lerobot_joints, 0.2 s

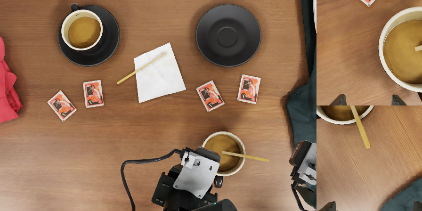R joints -5 67 53 -71 -20 -63, 194 -204 162, 11 34 -93, 86 -50 -8, 56. L joints -63 79 48 -35 -21 -37, 196 5 128, 50 -18 -85, -35 -94 -1, 33. Camera 265 32 718, 10 7 -99, 1 -100 -6
{"right_j1.pos": -5.4, "right_j2.pos": 67.0, "right_j3.pos": 53.2, "right_j4.pos": -71.0, "right_j5.pos": -20.4, "right_j6.pos": -63.1, "right_grip.pos": 61, "left_j1.pos": -62.9, "left_j2.pos": 79.4, "left_j3.pos": 48.3, "left_j4.pos": -35.0, "left_j5.pos": -21.5, "left_j6.pos": -36.9, "left_grip.pos": 37}

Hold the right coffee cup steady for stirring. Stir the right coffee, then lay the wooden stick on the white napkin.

{"right_j1.pos": -5.4, "right_j2.pos": 66.6, "right_j3.pos": 50.3, "right_j4.pos": -70.0, "right_j5.pos": -25.3, "right_j6.pos": -75.8, "right_grip.pos": 62, "left_j1.pos": -65.2, "left_j2.pos": 85.3, "left_j3.pos": 51.4, "left_j4.pos": -33.9, "left_j5.pos": -25.6, "left_j6.pos": -43.7, "left_grip.pos": 37}
